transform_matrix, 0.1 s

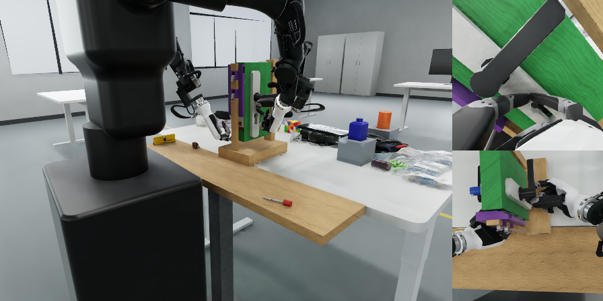R 435 -12 181, -16 99 -1, 70 11 -71, 0, tips -3 128 199, -4 149 204, -13 120 143, -34 125 145, -52 130 146. L 418 61 99, 85 -50 -17, -22 -5 -97, 22, tips 11 114 205, 12 157 210, 20 120 144, 41 126 145, 59 131 145. Camera -231 -769 348, 55 78 -30, 81 -58 -1
right matrix: 0.697 0.698 -0.162 0.435 0.119 0.111 0.987 -0.012 0.707 -0.707 -0.006 0.181; gripper: 0.000; thumb: -0.003 0.128 0.199; index: -0.004 0.149 0.204; middle: -0.013 0.120 0.143; ring: -0.034 0.125 0.145; little: -0.052 0.130 0.146
left matrix: -0.478 -0.220 0.850 0.418 -0.865 -0.050 -0.499 0.061 0.152 -0.974 -0.167 0.099; gripper: 0.022; thumb: 0.011 0.114 0.205; index: 0.012 0.157 0.210; middle: 0.020 0.120 0.144; ring: 0.041 0.126 0.145; little: 0.059 0.131 0.145

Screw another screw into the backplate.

right matrix: 0.697 0.699 -0.162 0.435 0.119 0.110 0.987 -0.012 0.707 -0.707 -0.006 0.181; thumb: -0.003 0.127 0.199; index: -0.004 0.148 0.204
left matrix: -0.478 -0.220 0.850 0.416 -0.865 -0.049 -0.499 0.063 0.152 -0.974 -0.167 0.099; gripper: 0.034; thumb: 0.011 0.112 0.206; index: 0.012 0.159 0.211
